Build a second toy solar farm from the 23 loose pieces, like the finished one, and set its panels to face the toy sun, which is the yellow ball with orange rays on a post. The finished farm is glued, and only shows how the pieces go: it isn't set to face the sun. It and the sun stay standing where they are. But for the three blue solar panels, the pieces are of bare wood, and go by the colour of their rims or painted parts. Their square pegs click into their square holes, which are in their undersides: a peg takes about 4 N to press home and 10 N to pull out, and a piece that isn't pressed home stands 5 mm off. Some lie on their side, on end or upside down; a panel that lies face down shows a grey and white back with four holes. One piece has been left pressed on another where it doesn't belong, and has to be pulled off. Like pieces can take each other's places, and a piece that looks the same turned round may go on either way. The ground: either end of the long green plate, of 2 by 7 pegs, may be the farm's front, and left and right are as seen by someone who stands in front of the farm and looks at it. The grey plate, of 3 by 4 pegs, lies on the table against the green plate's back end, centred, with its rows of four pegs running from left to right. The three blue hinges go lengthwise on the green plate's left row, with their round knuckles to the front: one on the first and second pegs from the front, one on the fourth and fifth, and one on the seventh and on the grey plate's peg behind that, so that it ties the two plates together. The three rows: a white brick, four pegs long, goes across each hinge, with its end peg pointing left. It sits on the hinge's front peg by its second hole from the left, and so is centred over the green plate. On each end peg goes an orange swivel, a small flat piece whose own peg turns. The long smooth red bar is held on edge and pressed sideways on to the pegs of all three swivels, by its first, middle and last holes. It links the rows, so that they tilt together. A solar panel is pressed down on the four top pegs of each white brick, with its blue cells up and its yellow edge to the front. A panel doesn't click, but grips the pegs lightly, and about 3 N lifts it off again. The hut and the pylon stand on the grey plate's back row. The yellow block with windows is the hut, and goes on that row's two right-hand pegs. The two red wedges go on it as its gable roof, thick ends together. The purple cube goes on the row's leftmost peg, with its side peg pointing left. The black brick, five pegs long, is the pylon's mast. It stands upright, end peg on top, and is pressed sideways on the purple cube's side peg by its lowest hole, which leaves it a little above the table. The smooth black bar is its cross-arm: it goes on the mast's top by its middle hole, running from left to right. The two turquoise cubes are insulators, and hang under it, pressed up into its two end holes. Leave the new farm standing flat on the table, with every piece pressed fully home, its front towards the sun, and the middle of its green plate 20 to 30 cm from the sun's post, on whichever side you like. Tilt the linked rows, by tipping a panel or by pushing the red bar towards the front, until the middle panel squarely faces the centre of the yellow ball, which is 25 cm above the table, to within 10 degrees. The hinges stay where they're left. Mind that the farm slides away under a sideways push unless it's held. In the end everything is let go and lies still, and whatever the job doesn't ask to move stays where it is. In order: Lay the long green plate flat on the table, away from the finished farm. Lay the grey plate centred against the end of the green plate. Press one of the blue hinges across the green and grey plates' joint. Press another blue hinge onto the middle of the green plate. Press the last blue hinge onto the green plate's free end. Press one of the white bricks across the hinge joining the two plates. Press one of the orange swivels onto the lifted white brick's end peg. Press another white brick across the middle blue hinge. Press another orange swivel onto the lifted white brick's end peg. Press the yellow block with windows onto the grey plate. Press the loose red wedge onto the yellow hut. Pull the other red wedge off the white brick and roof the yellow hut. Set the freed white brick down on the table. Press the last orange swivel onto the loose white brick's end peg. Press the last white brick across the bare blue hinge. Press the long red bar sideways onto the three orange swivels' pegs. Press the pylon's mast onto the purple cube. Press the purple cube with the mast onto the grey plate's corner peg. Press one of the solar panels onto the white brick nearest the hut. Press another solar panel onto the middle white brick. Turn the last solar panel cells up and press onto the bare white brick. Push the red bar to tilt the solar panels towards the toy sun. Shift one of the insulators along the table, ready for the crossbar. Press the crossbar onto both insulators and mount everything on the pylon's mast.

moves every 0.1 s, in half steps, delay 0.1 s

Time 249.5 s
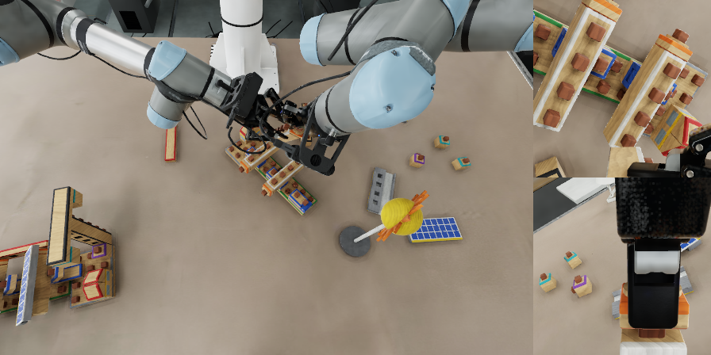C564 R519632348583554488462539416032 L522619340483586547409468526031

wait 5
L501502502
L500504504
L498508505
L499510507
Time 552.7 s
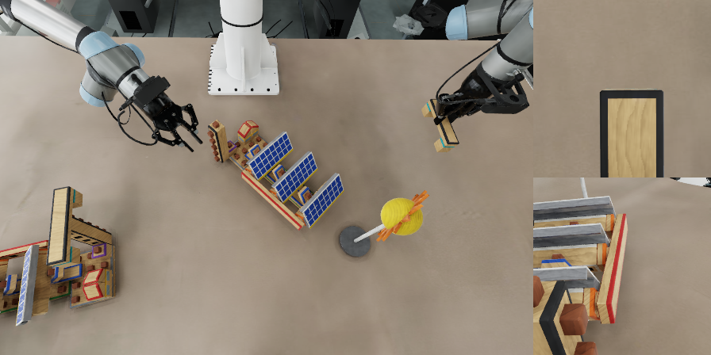C564 R456650348566554448434508425031 L628639366500600499400500499032

R411522662457518479500 L271430498500532500490
R429522625477512489500 L269434499500532500490
R447520594488508494500 L269438499500532500490
R467516560495504498500 L267442500500534500490
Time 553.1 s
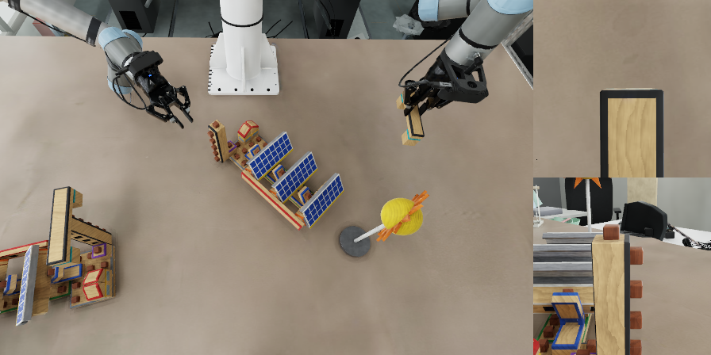C564 R446652368567533433429500429031 L601631366500600499401500513032

R480510536 L267444498500534500490
R489506519 L267448498500534500490
R493504508 L267450498500534500490
R497502504 L265454499500534500490
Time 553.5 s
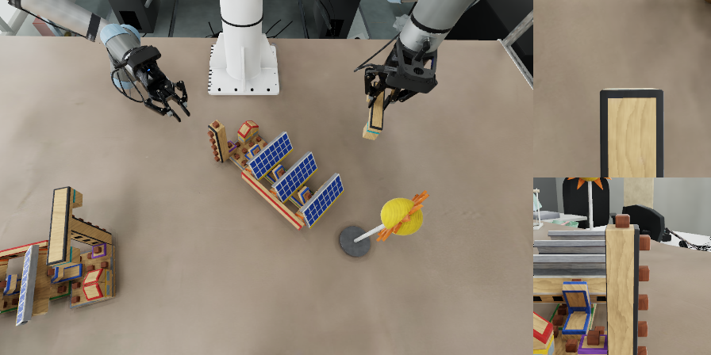C564 R443654373566532432428499430031 L573625365500600499404500526032

L265456499500532500490
L264462497500532500490
L264464497500532500490
L264468497500534500490
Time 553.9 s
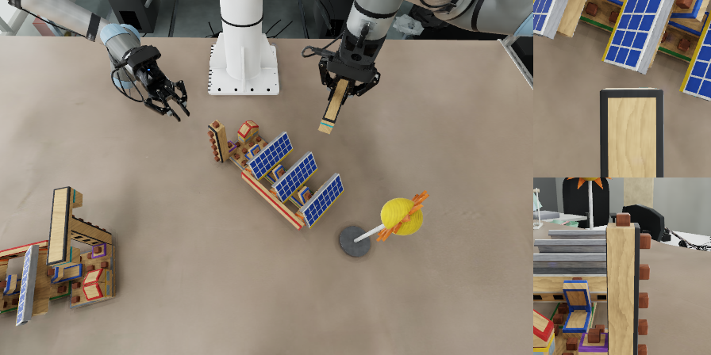C564 R443654374566532432428499430031 L544620364500600499408500539032

L262472498502534499490
L261478496502534499490
L261482496502534499490
L264490497500534500490
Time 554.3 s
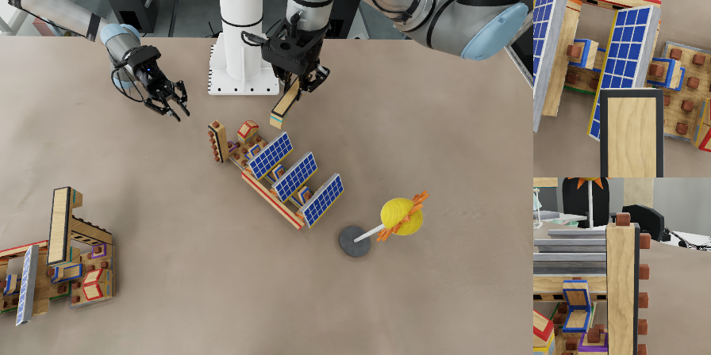C564 R443654374566532432428499430031 L516617364500600500414500552031

L266496496500534500490
L284508497500530500490
L299518496500528500490
L335532497500522500490
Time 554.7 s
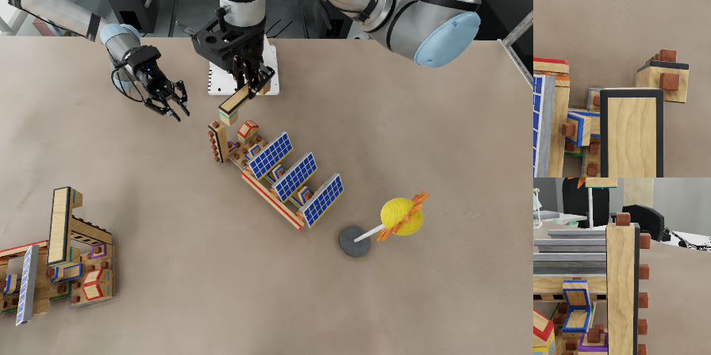C564 R443654374566532432428499430031 L488616363500600500422500563032

L364544498500516500490
L404546499500510500490
L438546501500506500490
L463534502
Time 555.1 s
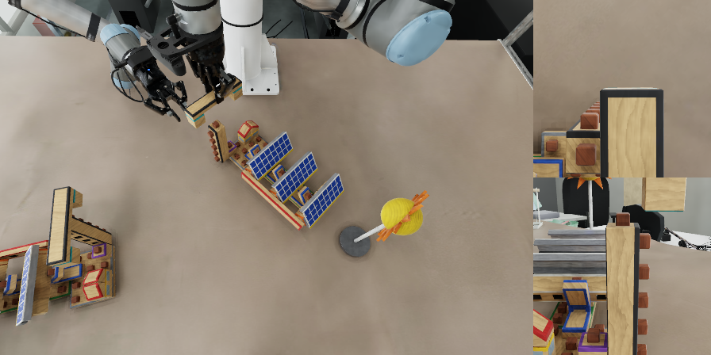C564 R443654374566532432428499430031 L471621363500600500427500568032

L480522501
L489512501
L496506500
hold
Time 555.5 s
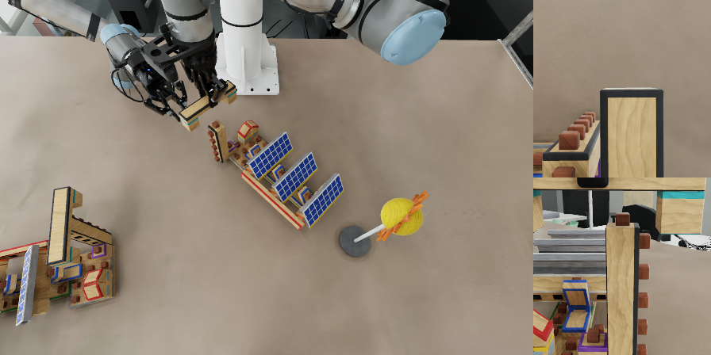C564 R443654374566532432428499430031 L468624363500600500428500569032

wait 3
L509500478
L518502454
L526508434
L534512417
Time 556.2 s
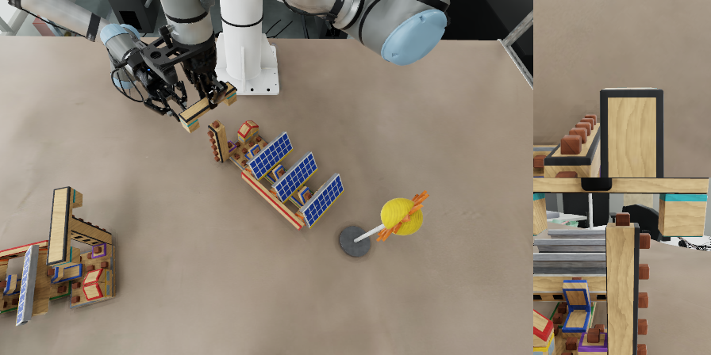C564 R443654374566532432428499430031 L468625361500600500428500569032

L530522433
L523532451
L517528470
L510522484
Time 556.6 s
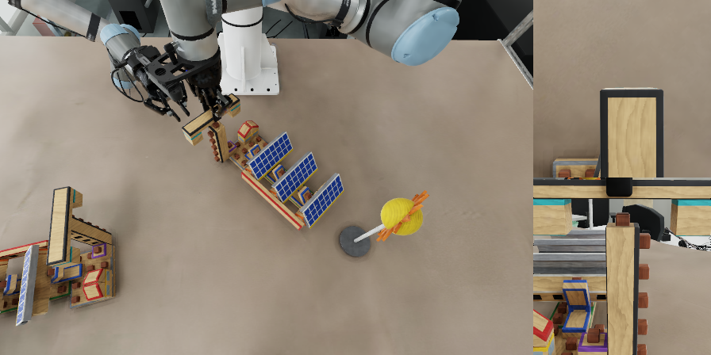C564 R443654374566532432428499430031 L471627353500600500428500569032

L508512489
L506506495
L505504496
L504500498
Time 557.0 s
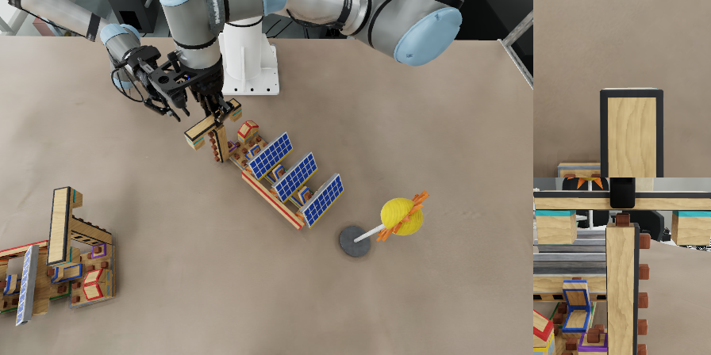C564 R443654374566532432428499430031 L472629352500600500428500569032

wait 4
L499498503
L500500504
L500502504
L499504503
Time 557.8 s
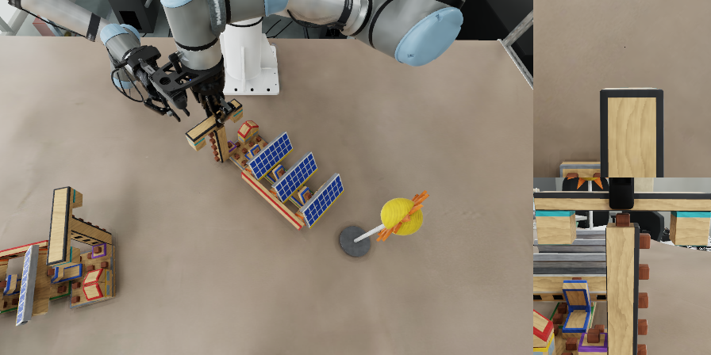C564 R443654374566532432428499430031 L472629351500600500428500569032

L499508503
L499508503
L499508503
L499510503
L499510503
L499510503
L499508503
L500508500
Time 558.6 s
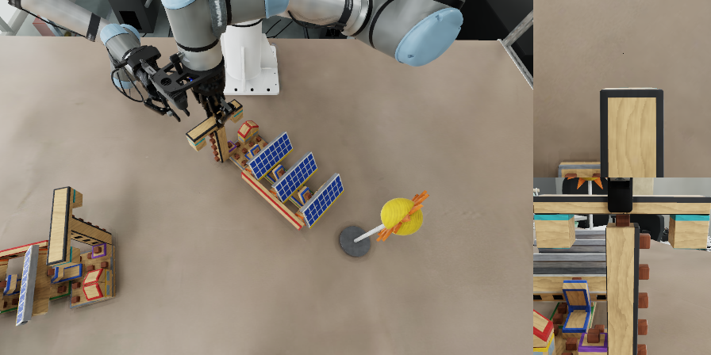C564 R443654374566532432428499430031 L472630352500600500428500569032

L500508500
L500508500
L500506500
hold
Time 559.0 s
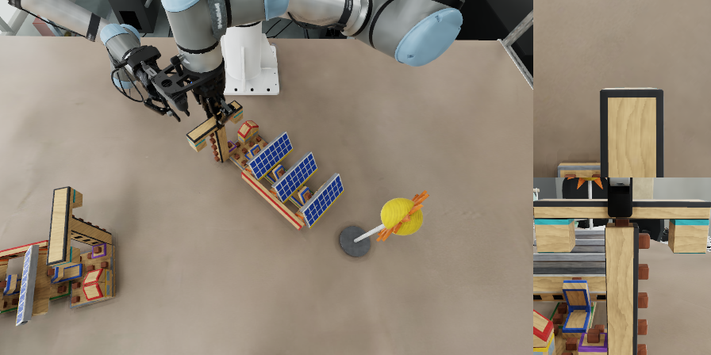C564 R443654374566532432428499430031 L472631352500600500428500569032

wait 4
L500502500
L500504500
L500506500
L501508502
L501508502
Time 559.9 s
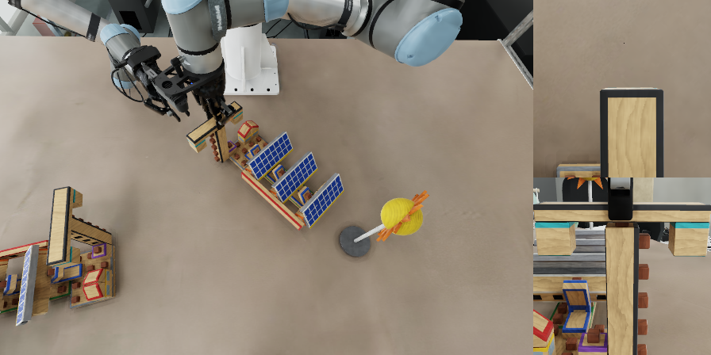C564 R443654374566532432428499430031 L472632352500600500428500569032

L501508502
L503508501
L503506501
L503506501
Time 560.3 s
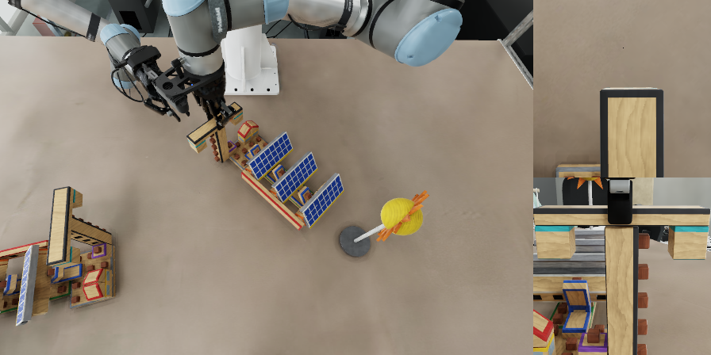C564 R443654374566532432428499430031 L472633352500600500428500569032

L503506501
L503506501
L504508503
L504508503
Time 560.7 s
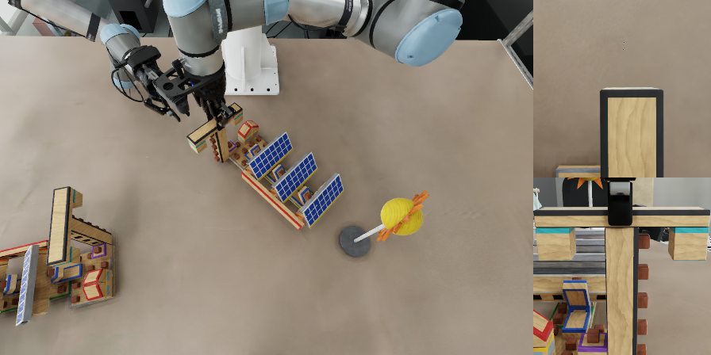C564 R443654374566532432428499430031 L472633352499600500428500569032

L500500500
hold
L500498500
L500496500
L500494500
L500492500
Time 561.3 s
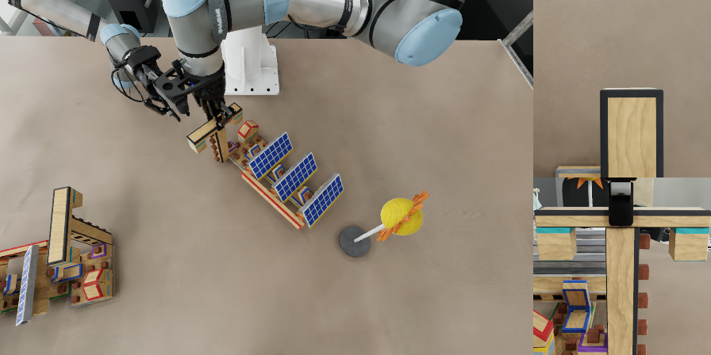C564 R443654374566532432428499430031 L472633352500600500428500569032

L500492500
L499492498
L499492498
L499490498
